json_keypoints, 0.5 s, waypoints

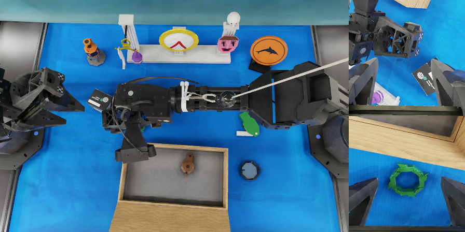R 31 108 23, 0 1 -100, -17 99 1, 66. L 2 219 206, -10 -57 -81, -33 79 -51, 55. Camera -137 -2 687, 28 1 -96, 2 -100 -1
{"right": {"points": [31.5, 106.1, 143.5, 38.8, 65.2, 22.9, 24.1, 150.3, 24.0]}, "left": {"points": [14.0, 288.0, 303.5, -11.0, 248.8, 186.7, 14.1, 189.6, 225.3]}}

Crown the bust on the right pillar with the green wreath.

{"right": {"points": [33.4, 105.1, 133.3, 40.1, 62.9, 13.1, 26.8, 148.5, 13.5]}, "left": {"points": [13.8, 288.1, 303.6, -11.1, 249.0, 186.7, 13.9, 189.7, 225.3]}}
